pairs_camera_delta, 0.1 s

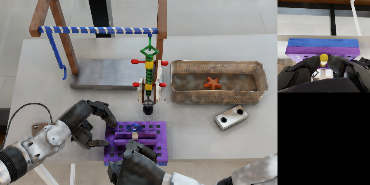R -8 148 683, 0 -20 98, -100 4 1, 10, tips -18 91 121, -16 109 113, -53 60 57. L -70 97 728, 76 51 40, 27 -81 52, 38, tips 4 58 128, 3 105 132, 42 40 58. Camera 702, -2 -55 -83

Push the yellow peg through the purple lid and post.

R: position x=+0 y=-7 z=+4 rotation rx=+0.2 ry=+0.0 rz=+0.2 grip=-5 thumb thumb_x=+0 thumb_y=+0 thumb_z=+0 index index_x=+0 index_y=+0 index_z=+0 middle middle_x=+0 middle_y=+0 middle_z=+0 | L: position x=+0 y=+0 z=+0 grip=+6 thumb thumb_x=+0 thumb_y=+1 thumb_z=+0 index index_x=+0 index_y=+0 index_z=+0
